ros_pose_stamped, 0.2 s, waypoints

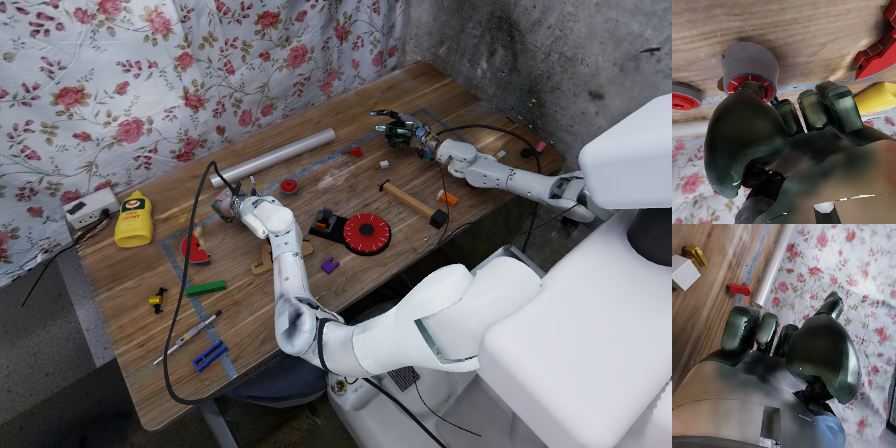R 677 -208 153, 58 76 27, -81 51 31, 95, tips 31 -106 245, 32 -223 245, 37 -138 147, 59 -137 142, 72 -143 123. L 708 253 48, 18 -22 -96, 85 52 4, 11, tips -28 160 227, -29 182 226, -9 153 138, 12 156 132, 27 165 118. Camera -57 482 1002, 47 -35 -81, -59 -80 0
right_pose: {position: {x: 0.6769, y: -0.2083, z: 0.1534}, orientation: {x: -0.175, y: 0.577, z: 0.466, w: 0.648}}
right_gripper: {position: 0.0950}
right_thumb: {thumb_x: 0.0308, thumb_y: -0.1061, thumb_z: 0.2452}
right_index: {index_x: 0.0318, index_y: -0.2226, index_z: 0.2448}
right_middle: {middle_x: 0.0368, middle_y: -0.1376, middle_z: 0.1465}
right_ring: {ring_x: 0.0591, ring_y: -0.1370, ring_z: 0.1419}
right_little: {little_x: 0.0725, little_y: -0.1431, little_z: 0.1230}
left_pose: {position: {x: 0.7081, y: 0.2532, z: 0.0477}, orientation: {x: 0.488, y: 0.861, z: -0.054, w: 0.135}}
left_gripper: {position: 0.0109}
left_thumb: {thumb_x: -0.0285, thumb_y: 0.1600, thumb_z: 0.2271}
left_index: {index_x: -0.0286, index_y: 0.1820, index_z: 0.2264}
left_middle: {middle_x: -0.0092, middle_y: 0.1530, middle_z: 0.1375}
left_ring: {ring_x: 0.0123, ring_y: 0.1557, ring_z: 0.1315}
left_little: {little_x: 0.0266, little_y: 0.1652, little_z: 0.1183}

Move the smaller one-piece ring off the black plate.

left_pose: {position: {x: 0.7076, y: 0.2532, z: 0.0458}, orientation: {x: 0.488, y: 0.861, z: -0.053, w: 0.136}}
left_gripper: {position: 0.0000}
left_thumb: {thumb_x: -0.0286, thumb_y: 0.1598, thumb_z: 0.2272}
left_index: {index_x: -0.0285, index_y: 0.1819, index_z: 0.2263}
